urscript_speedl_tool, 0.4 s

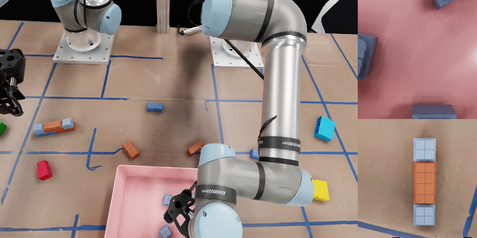R -446 534 336, 0 100 0, 26 0 -97, 50. L 91 685 9, 0 100 0, 65 -1 76, 31. Camera 714, 5 87 49, 100 -6 0

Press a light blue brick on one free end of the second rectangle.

speedl(in_tool([0.000, 0.000, 0.000, 0.00, 0.00, 0.00]), a=5) # right
rq_move(110) # right
speedl(in_tool([0.000, 0.000, -0.060, 0.00, 0.00, 0.00]), a=5) # left
rq_move(255) # left
